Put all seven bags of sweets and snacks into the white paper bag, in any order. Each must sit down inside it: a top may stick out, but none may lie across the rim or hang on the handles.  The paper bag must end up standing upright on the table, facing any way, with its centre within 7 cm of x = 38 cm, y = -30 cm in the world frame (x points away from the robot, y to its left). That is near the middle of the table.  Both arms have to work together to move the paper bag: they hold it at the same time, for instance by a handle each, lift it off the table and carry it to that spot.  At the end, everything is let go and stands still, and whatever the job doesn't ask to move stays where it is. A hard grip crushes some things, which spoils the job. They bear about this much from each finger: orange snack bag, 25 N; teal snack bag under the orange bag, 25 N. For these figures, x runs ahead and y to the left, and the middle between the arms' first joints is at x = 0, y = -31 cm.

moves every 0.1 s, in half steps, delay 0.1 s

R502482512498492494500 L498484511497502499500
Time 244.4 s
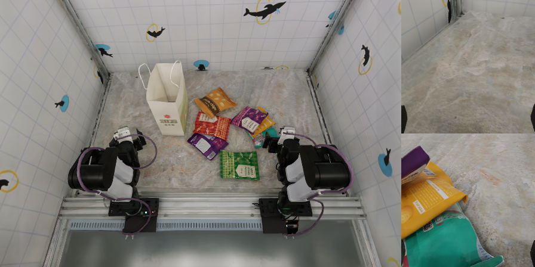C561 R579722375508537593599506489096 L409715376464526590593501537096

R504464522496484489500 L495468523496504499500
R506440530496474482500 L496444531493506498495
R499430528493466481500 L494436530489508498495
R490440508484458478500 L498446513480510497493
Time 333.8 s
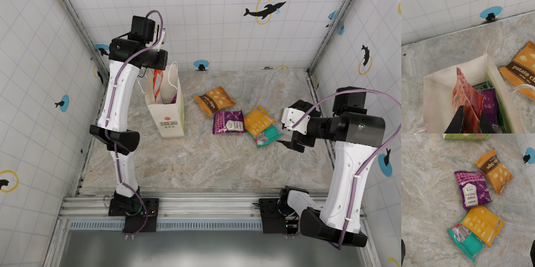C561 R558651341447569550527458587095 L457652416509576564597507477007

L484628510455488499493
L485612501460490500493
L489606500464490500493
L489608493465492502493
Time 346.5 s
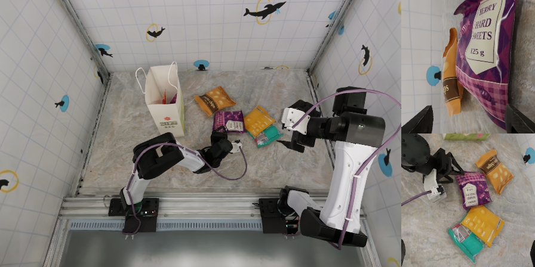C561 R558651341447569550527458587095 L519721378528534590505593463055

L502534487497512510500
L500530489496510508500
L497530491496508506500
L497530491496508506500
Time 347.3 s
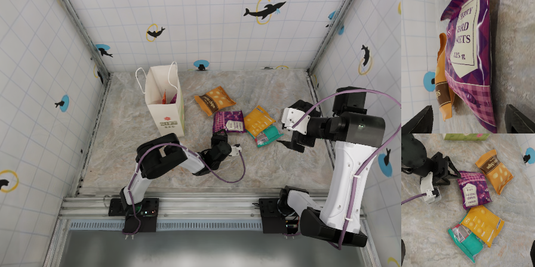C561 R558651341447569550527458587095 L519725376531536588500593462055

hold
hold
hold
hold
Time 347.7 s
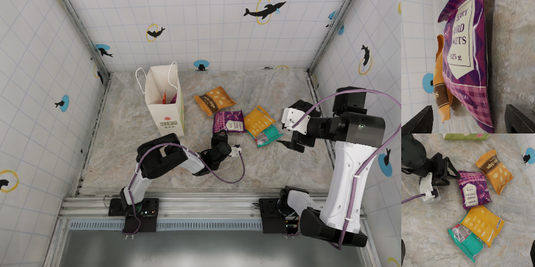C561 R558651341447569550527458587095 L520725376531536588500593462055

L502510512
L507518525
L512522534
L519510542
L516508550
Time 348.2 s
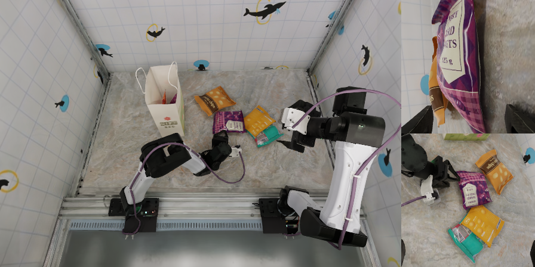C561 R558651341447569550527458587095 L521728379532535588500593464055

L513510548
L512510545
L507510531495500504500
L508510527496500506500
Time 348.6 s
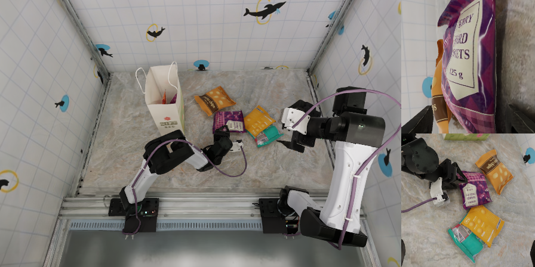C561 R558651341447569550527458587095 L523728385532533589503593464055

L506510523494500506500
L506510528494500506500
L504510528494500506500
L504510528496500508500
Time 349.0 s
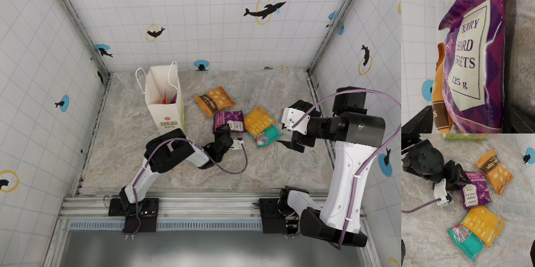C561 R558651341447569550527458587095 L525728387533534588502593464055

L506512528496500508500
L502510523496500506500
L499510520496498506500
L497510514496498506500
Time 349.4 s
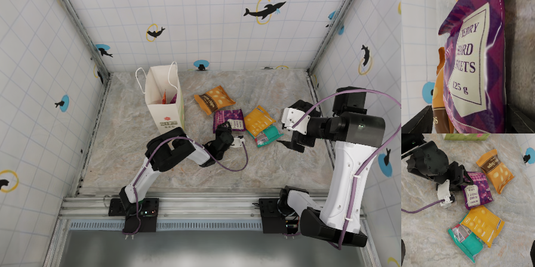C561 R558651341447569550527458587095 L526728389533533588502593464055

L497510514496498506500
L497510514496498506500
L497510514496498506500
L496510512496498506500
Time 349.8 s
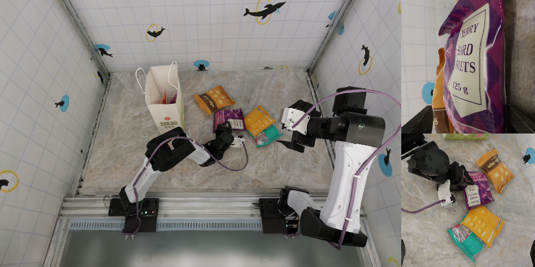C561 R558651341447569550527458587095 L526728390532534588502593464055

L494510506496498506500
L496510501
L495510498
L495510498
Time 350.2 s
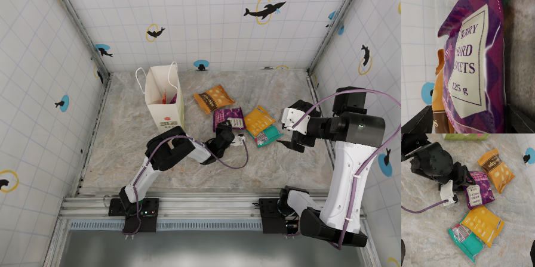C561 R558651341447569550527458587095 L526728391532535588501593463055

L495510498
L497510497
L497510497
L497510497
L497510497
L497508497
L497508499
L497508499
L497508497
L497506497
L497506499
L497506499
L497506499
L497506499
L497506499
L497506497498500501491
L497504497498500501491
L497502497500500500482
L497498499502500499482
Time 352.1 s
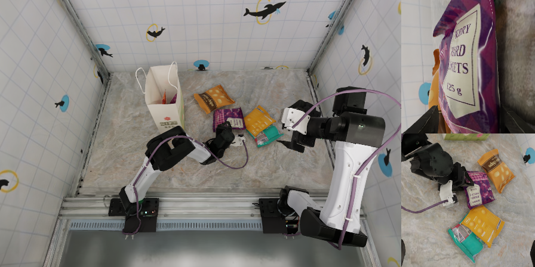C561 R558651341447569550527458587095 L525730390531537587499592461040

L496460489504500499482
L494420477505500496482
L490386467504500494483
L492356460505500492486
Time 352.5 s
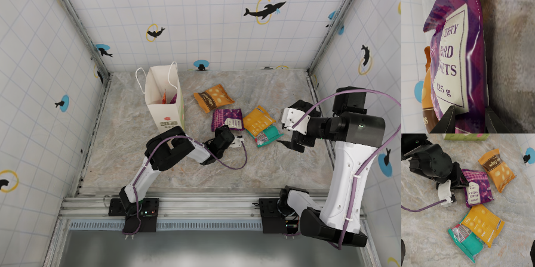C561 R558651341447569550527458587095 L522730388528543586493590457019

L504364475512500485487
L521372488517500477492
L525388499520498474492
L522398503520498474492
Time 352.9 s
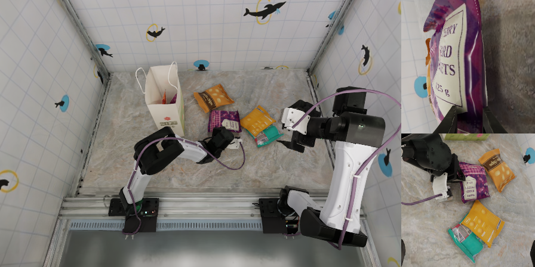C561 R558651341447569550527458587095 L519726384526548583487587453018

L525394506521498471490
L528390507523498468490
L528392507523498468490
L525402510521498469490
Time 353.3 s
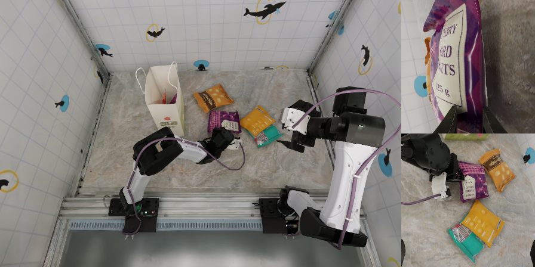C561 R558651341447569550527458587095 L520723384527546584488589455018

L521424512518498472490
L515450512512498481490
L511474507508498487490
L508486505505500492490
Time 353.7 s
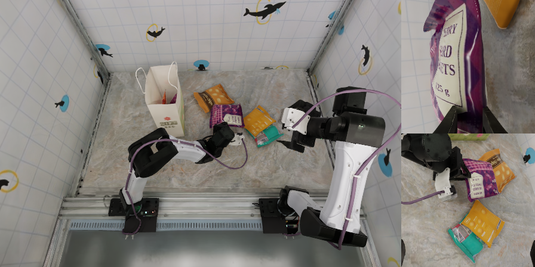C561 R558651341447569550527458587095 L522715385529539587497592461018

L508490504504500492490
L506496500
L502502499
L502504499
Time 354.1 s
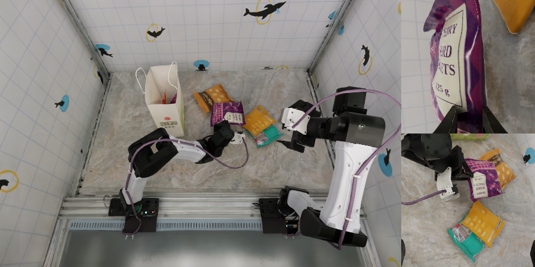C561 R558651341447569550527458587095 L522712385531536588500593463018

L499506498
L499506498
L499506498
L502506499
L502504499
L500504500
L500506500
L500504500
L491460486496494495490
L480416473491486488490
L469374462491480482490
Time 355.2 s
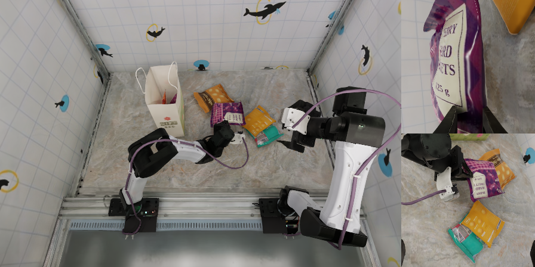C561 R558651341447569550527458587095 L522711384530537588502592460018

L462344460491474476490
L457344464491472476490
L452358466488470479490
L442372463488470483490
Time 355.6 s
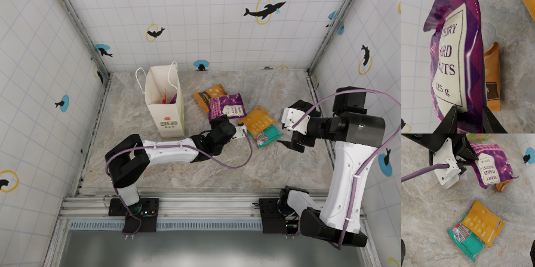C561 R558651341447569550527458587095 L519685377527534590522589459018

L435378462486470486490
L426378461486470486490
L419376459486470484490
L407378461485468482490
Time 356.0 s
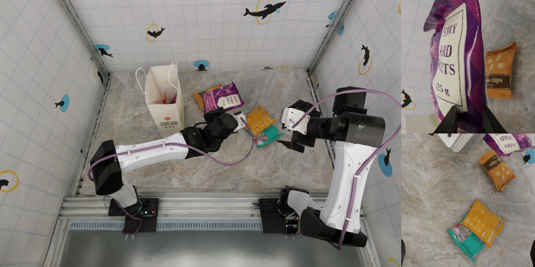C561 R558651341447569550527458587095 L513664371522536591538582458018

L397384461486468484490
L382396462486466484490
L368404465486466484490
L355416469484466485490
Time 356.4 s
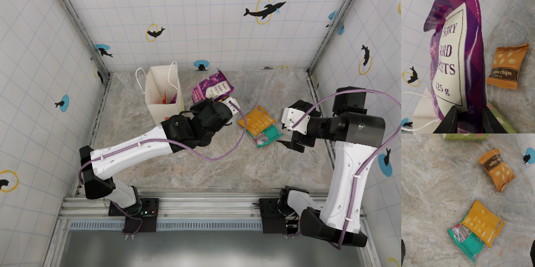C561 R558651341447569550527458587095 L501645366516539591557572459018

L347422476483464483490
L355440486482466485490
L363456496483468489490
L376472498482474492490
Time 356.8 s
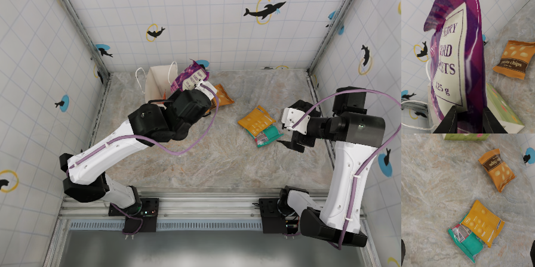C561 R558651341447569550527458587095 L482631364508542590573560466018

L411488496484484497490
L415488499483484493490
L411484502481482488490
L408478505482480485490
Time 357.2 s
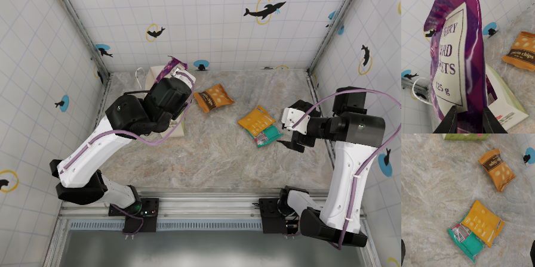C561 R558651341447569550527458587095 L470628365502547588580552470018

L416482515478480480490
L432494524475480477490
L459514545469482473490
L485538559465484472490
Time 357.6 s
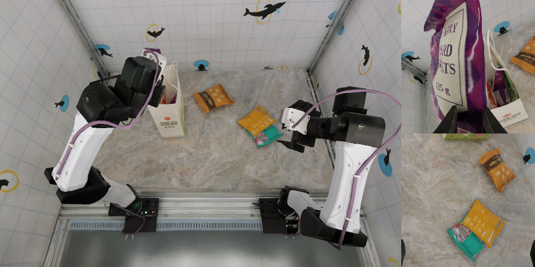C561 R558651341447569550527458587095 L457620370498551586592536481018

L503560567459488470490
L508566569459488468490
L506554545468494475490
L503556539470494477490
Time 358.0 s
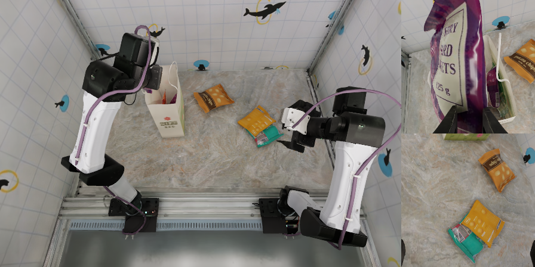C561 R558651341447569550527458587095 L456627384499563578597518486018

L502560540470492475490
L498550535474492482490
L500564540472492482490
L501576538468492482490
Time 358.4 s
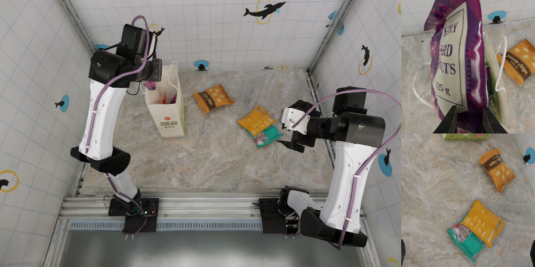C561 R558651341447569550527458587095 L456633390503570572599506490018

L499562526474494486490
L498578530470494487490
L501590527466494489490
L498604529464494489490
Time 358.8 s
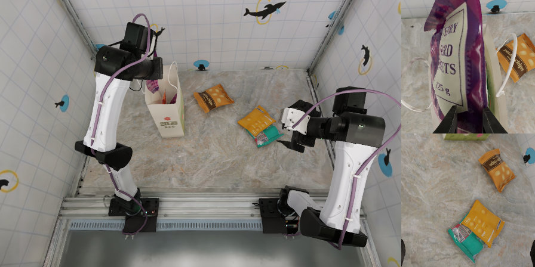C561 R558651341447569550527458587095 L455641394505577564600499495018

L499610532462492490490
L501610527465494491490
L503604526469496490490
L503602520471498491490
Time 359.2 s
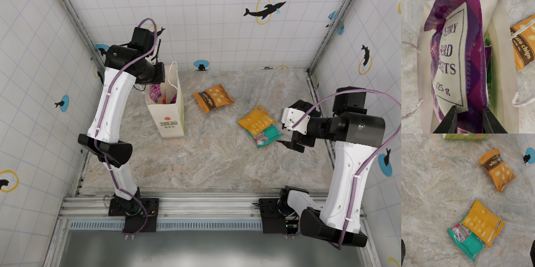C561 R558651341447569550527458587095 L455656397504586551600495500018

L503598520472498493490
L503594520475498494490
L500596519475498494490
L497596516473498497490
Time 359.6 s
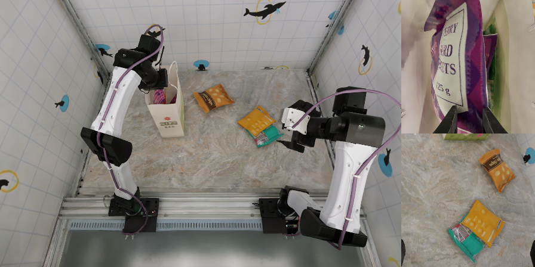C561 R558651341447569550527458587095 L455668399505590542600493502018

L497592514473500497490
L495572510478500497490
L496568506478500499490
L494572502477500502490
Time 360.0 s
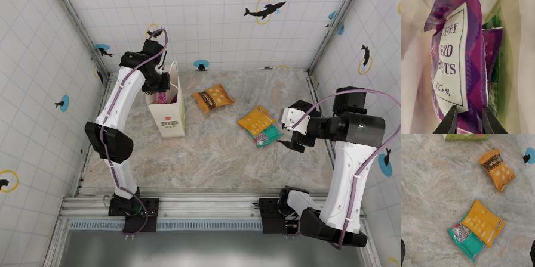C561 R558651341447569550527458587095 L456674401507592538600491502018

L492580503475500502490
L490584502474500505490
L488584502472498506490
L489572500474498505490
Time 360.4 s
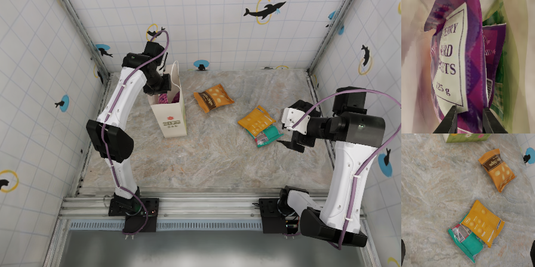C561 R558651341447569550527458587095 L457680403507594534600492502018

L490556495478500504490
L488554491478500504490
L488552491478500504490
L486552490474498503490
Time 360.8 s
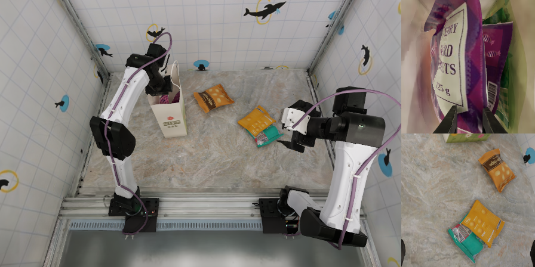C561 R558651341447569550527458587095 L457682404507594533600492503018

L484552491470498505490
L485548488470498505490
L482542481472498504490
L482538474475500502490
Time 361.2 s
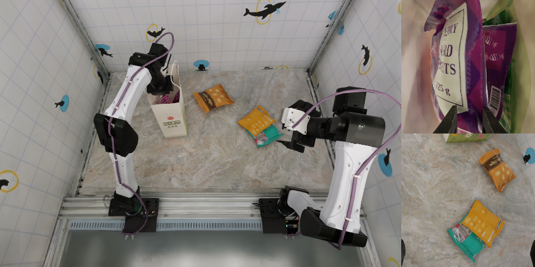C561 R558651341447569550527458587095 L457685406506595530600493503018

L482534474475500502490
L482534473475500502490
L482534474475500502490
L484530474477500502490
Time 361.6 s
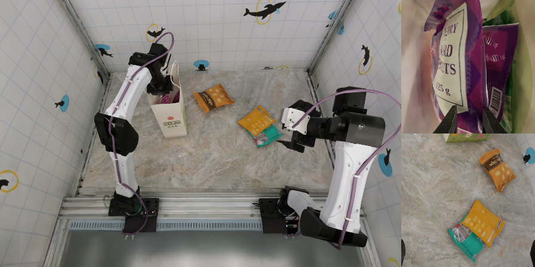C561 R558651341447569550527458587095 L457685406507596529600492503018

L486528473480500503490
L488522472482500504490
L489518474485498505490
L489514474487498505490
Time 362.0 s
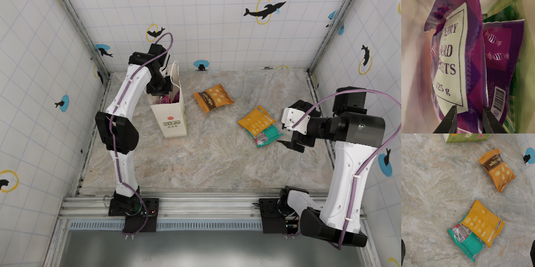C561 R558651341447569550527458587095 L457687406508596525600492503018

L490510478489498506490
L489508483491498505490
L492506484493498505490
L493506488493498505490
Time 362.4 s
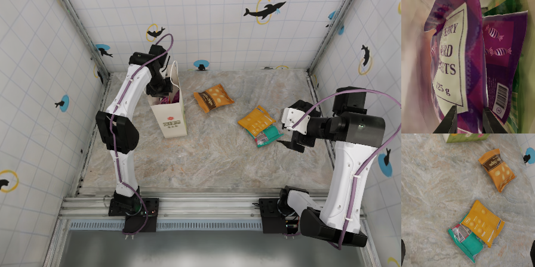C561 R558651341447569550527458587095 L456688404507597523600492503018

L494504489495498504490
L495502493
L497500497
hold
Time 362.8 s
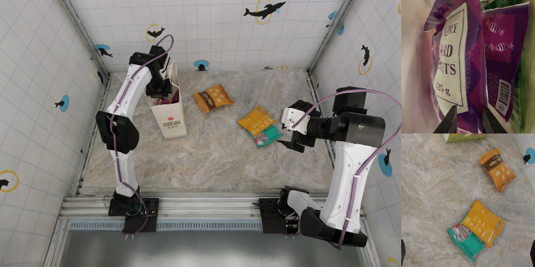C561 R558651341447569550527458587095 L455689403505598520600494504018

hold
hold
L499498504
L499498504
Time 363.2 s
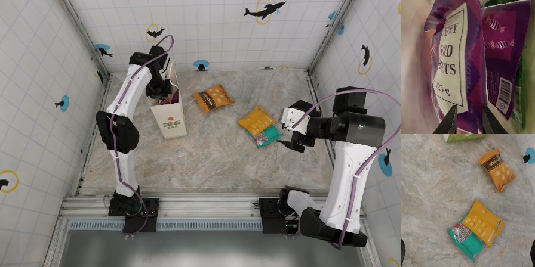C561 R558651341447569550527458587095 L455689402505598519600494504018

L499498504
L499498504
L502498506
L499498504
L499498504503500501516
L499498504502500499516
L502498506504502499511
L510496511507502495500
